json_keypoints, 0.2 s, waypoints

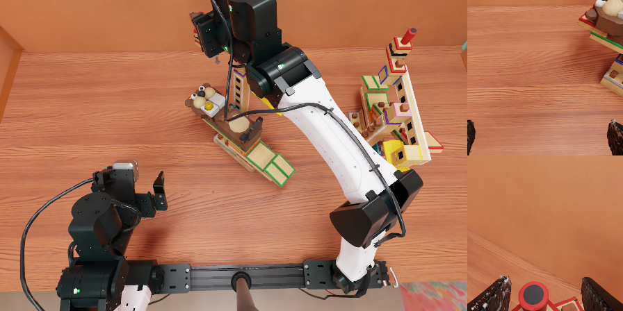R 512 79 386, 81 51 -27, 53 -85 0, 45. L 225 239 215, 85 -5 -52, -5 -100 1, 96. Camera 60 34 796, 34 -1 -94, -3 -100 0
{"right": {"points": [414.6, 17.0, 419.2, 494.6, 106.4, 386.3, 529.5, 51.2, 386.2]}, "left": {"points": [123.2, 244.9, 277.7, 222.5, 181.5, 215.7, 228.3, 297.0, 214.6]}}

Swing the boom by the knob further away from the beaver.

{"right": {"points": [421.3, 26.0, 412.3, 500.3, 115.6, 378.0, 535.6, 61.1, 378.4]}, "left": {"points": [123.0, 245.8, 276.7, 222.1, 181.2, 215.4, 228.8, 297.2, 214.0]}}
